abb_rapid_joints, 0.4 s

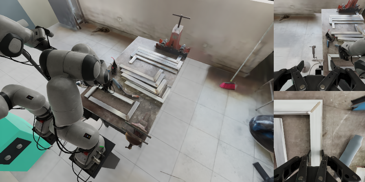R joints 8 21 15 -139 -15 157 -55, 439 -7 30, -1 -1 -100, 100 -1 -1, 39. L joints 8 -64 5 -162 -2 127 11, 351 266 411, 50 -1 -86, 0 -100 0, 89. Camera 1 -559 971, 49 28 -83, 49 -87 0
T_ROB_R: MoveAbsJ [7.5,20.8,15.3,-138.7,-15.0,157.2,-54.6], vmax, fine, tool0;
T_ROB_R: g_MoveTo 39.4;
T_ROB_L: MoveAbsJ [8.3,-64.2,4.6,-162.1,-1.9,127.3,11.5], vmax, fine, tool0;
T_ROB_L: g_MoveTo 89.2;

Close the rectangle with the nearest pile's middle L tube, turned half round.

T_ROB_R: MoveAbsJ [8.7,23.2,13.9,-138.0,-16.6,159.7,-53.3], vmax, fine, tool0;
T_ROB_R: g_MoveTo 29.6;
